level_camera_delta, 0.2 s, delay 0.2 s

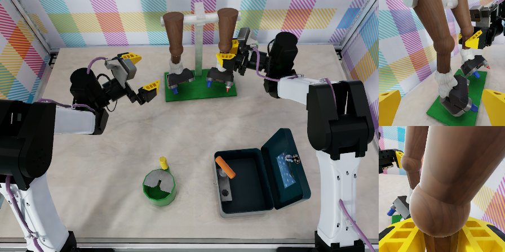R 86 543 567, -94 -1 35, 35 -19 92, 28. L -138 544 494, 80 -1 61, 59 22 -77, 94. Camera 701, -2 87 49, 100 2 0

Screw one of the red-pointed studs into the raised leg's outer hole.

R501494503509503499472 L505504507501501499501
